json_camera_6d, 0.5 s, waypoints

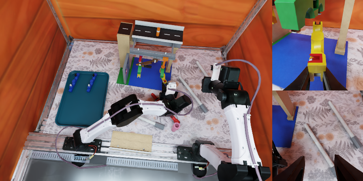R 349 -44 806, 4 -28 96, 100 8 -2, 41. L 171 -38 988, -16 -79 59, 99 -13 10, 18. Camera 940, 2 -47 -88
{"right": {"position": [0.349, -0.044, 0.806], "rotation": [0.070, -0.958, -0.279, 0.997, 0.078, -0.018], "gripper": 0.041}, "left": {"position": [0.171, -0.038, 0.988], "rotation": [0.001, -0.599, -0.801, 0.987, -0.129, 0.098], "gripper": 0.018}}

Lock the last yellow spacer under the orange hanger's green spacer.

{"right": {"position": [0.349, -0.044, 0.806], "rotation": [0.070, -0.958, -0.279, 0.997, 0.079, -0.019], "gripper": 0.042}, "left": {"position": [0.173, -0.047, 0.974], "rotation": [-0.034, -0.591, -0.806, 0.990, -0.130, 0.053], "gripper": 0.000}}
